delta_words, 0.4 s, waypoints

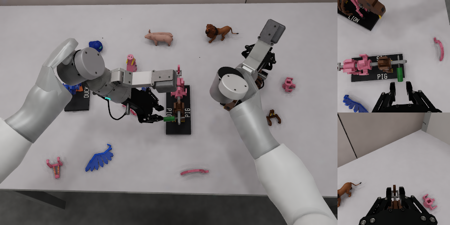R 261 697 504, 52 39 76, 82 1 -57, 15. L -32 729 325, 57 82 -1, -2 0 -100, 21. Camera 848, -1 91 41, 100 1 0

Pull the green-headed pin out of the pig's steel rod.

R right 0 tipaway 0 close 1 L right 19 down 29 near 1 ccw 1 open 1
